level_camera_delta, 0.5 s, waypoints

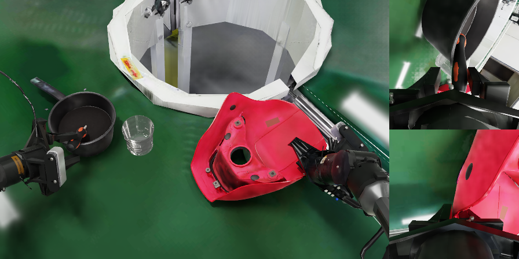R 275 779 433, -8 90 43, -68 -37 63, 7. L -234 760 473, 59 49 64, 0 -79 61, 39. Camera 863, 3 82 57, 100 -4 0

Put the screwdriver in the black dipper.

R500500500500500500493 L507487504501494501461
